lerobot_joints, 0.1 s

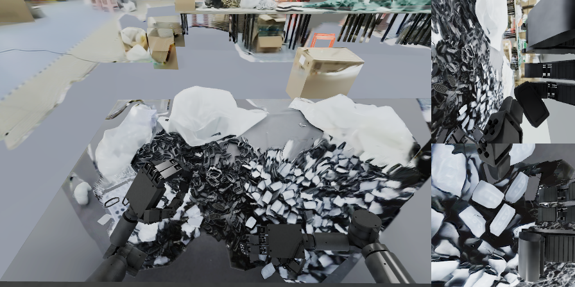R joints -91 101 -83 75 69 -86 50, 315 -187 52, 17 2 -99, -52 -85 -10, 61, tips -59 -56 143, -75 -126 141, -51 -144 139, -6 -90 63. L joints -89 -107 -110 49 -123 -103 -36, 414 93 302, 31 -76 -58, 75 -19 64, 22, tips -57 93 118, -60 125 120, -32 136 121, -11 105 32. Torso joints 161. Base. Camera 56 -1 831, 71 0 -70, 0 -100 0
{"right_j1.pos": -90.5, "right_j2.pos": 101.4, "right_j3.pos": -82.7, "right_j4.pos": 75.2, "right_j5.pos": 68.5, "right_j6.pos": -86.3, "right_j7.pos": 50.3, "right_grip.pos": 49, "right_thumb_x.pos": -58.6, "right_thumb_y.pos": -56.4, "right_thumb_z.pos": 142.6, "right_index_x.pos": -75.1, "right_index_y.pos": -126.3, "right_index_z.pos": 141.3, "right_middle_x.pos": -50.7, "right_middle_y.pos": -144.1, "right_middle_z.pos": 139.2, "right_ring_x.pos": -5.6, "right_ring_y.pos": -89.8, "right_ring_z.pos": 63.1, "left_j1.pos": -88.7, "left_j2.pos": -106.6, "left_j3.pos": -110.0, "left_j4.pos": 49.1, "left_j5.pos": -123.5, "left_j6.pos": -103.4, "left_j7.pos": -36.3, "left_grip.pos": 17, "left_thumb_x.pos": -56.6, "left_thumb_y.pos": 92.7, "left_thumb_z.pos": 117.8, "left_index_x.pos": -60.4, "left_index_y.pos": 125.2, "left_index_z.pos": 119.9, "left_middle_x.pos": -32.0, "left_middle_y.pos": 136.1, "left_middle_z.pos": 121.0, "left_ring_x.pos": -11.1, "left_ring_y.pos": 104.7, "left_ring_z.pos": 32.3, "t1.pos": 161.0, "forward.pos": 0.0, "left.pos": 0.0, "turn_left.pos": 0.0}

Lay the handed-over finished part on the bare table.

{"right_j1.pos": -90.5, "right_j2.pos": 101.4, "right_j3.pos": -82.7, "right_j4.pos": 75.2, "right_j5.pos": 68.5, "right_j6.pos": -86.4, "right_j7.pos": 50.2, "right_grip.pos": 51, "right_thumb_x.pos": -58.7, "right_thumb_y.pos": -57.1, "right_thumb_z.pos": 142.2, "right_index_x.pos": -75.0, "right_index_y.pos": -126.2, "right_index_z.pos": 141.3, "right_middle_x.pos": -50.7, "right_middle_y.pos": -144.0, "right_middle_z.pos": 139.2, "right_ring_x.pos": -5.6, "right_ring_y.pos": -89.9, "right_ring_z.pos": 63.7, "left_j1.pos": -88.7, "left_j2.pos": -106.6, "left_j3.pos": -109.8, "left_j4.pos": 48.7, "left_j5.pos": -123.3, "left_j6.pos": -103.4, "left_j7.pos": -35.8, "left_grip.pos": 16, "left_thumb_x.pos": -56.6, "left_thumb_y.pos": 93.0, "left_thumb_z.pos": 117.5, "left_index_x.pos": -60.4, "left_index_y.pos": 125.4, "left_index_z.pos": 120.0, "left_middle_x.pos": -32.1, "left_middle_y.pos": 136.1, "left_middle_z.pos": 121.0, "left_ring_x.pos": -11.1, "left_ring_y.pos": 104.7, "left_ring_z.pos": 32.3, "t1.pos": 161.0, "forward.pos": 0.0, "left.pos": 0.0, "turn_left.pos": 0.0}
